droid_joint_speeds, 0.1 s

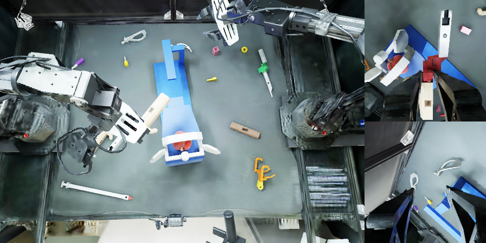R joints -40 1 24 -1 25 107, 293 -98 155, 40 48 -78, -68 -41 -61, 43. L joints -9 -3 0 -5 82 118, -71 92 251, -11 -16 -98, 60 78 -20, 14. Camera -198 -18 812, 25 -1 -97, -2 -100 1

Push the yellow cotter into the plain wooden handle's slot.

[-0.06, -0.03, 0.27, 0.68, 0.60, 0.06, 0.27, -0.03, -0.01, -0.02, -0.04, 0.05, 0.02, 1.00]
